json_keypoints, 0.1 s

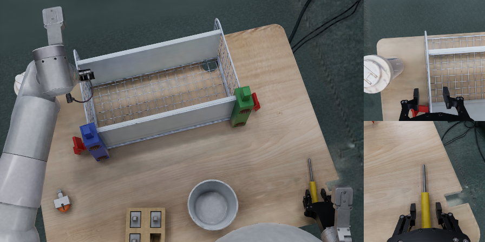R 199 -314 24, 77 -16 -62, -20 -98 0, 34. L 595 215 219, 35 -1 -94, -1 -100 0, 42. Camera 110 77 1217, 30 -8 -95, -25 -97 0
{"right": {"points": [107.1, -295.5, 98.7, 204.5, -287.7, 24.1, 193.7, -340.8, 24.0]}, "left": {"points": [553.1, 216.2, 331.0, 594.6, 184.2, 218.7, 595.5, 246.0, 218.4]}}

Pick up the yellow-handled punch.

{"right": {"points": [109.5, -295.6, 88.5, 204.1, -304.6, 14.6, 200.1, -324.2, 14.6]}, "left": {"points": [553.1, 216.2, 331.0, 594.6, 183.6, 218.7, 595.5, 246.9, 218.5]}}
